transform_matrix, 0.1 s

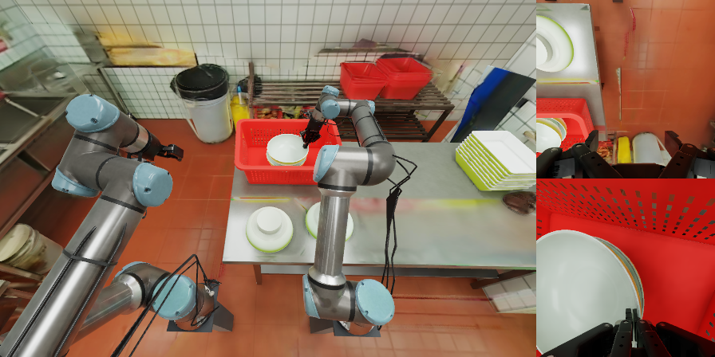R 761 -173 142, -18 27 -95, 25 -92 -31, 4. L 374 365 430, 47 1 -88, -1 100 1, 88. Camera -112 10 932, 63 2 -78, 2 -100 -1
right matrix: 0.951 0.251 -0.180 0.761 0.294 -0.916 0.273 -0.173 -0.096 -0.313 -0.945 0.142; gripper: 0.004
left matrix: -0.881 -0.006 0.473 0.374 0.001 1.000 0.014 0.365 -0.473 0.012 -0.881 0.430; gripper: 0.088

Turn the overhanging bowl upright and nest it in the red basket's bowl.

right matrix: 0.951 0.251 -0.180 0.761 0.293 -0.916 0.273 -0.173 -0.096 -0.312 -0.945 0.138; gripper: 0.000
